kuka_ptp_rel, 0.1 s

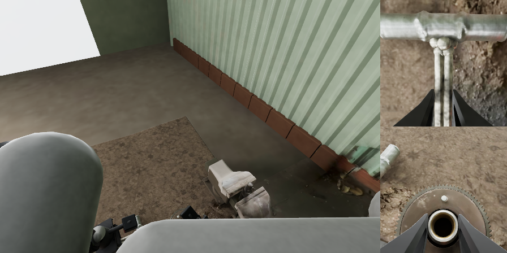R joints 33 27 -40 -103 -15 9 -1, 282 78 77, 56 59 -58, 72 -69 0, 33. L joints -4 73 -60 -97 9 14 -13, 231 311 52, 10 -20 -98, -90 -44 0, 20. Torso joints 480. Base. Camera 66 55 806, 69 0 -72, -1 -100 -1

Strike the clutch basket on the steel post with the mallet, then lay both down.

R: PTP_REL {A1 0.52, A2 -0.52, A3 0.81, A4 0.07, A5 -1.11, A6 -0.26, A7 -0.93}
R: GRIP(0.0)
L: PTP_REL {A1 0.16, A2 -0.37, A3 0.27, A4 0.51, A5 -0.21, A6 -0.23, A7 0.00}
L: GRIP(0.0)
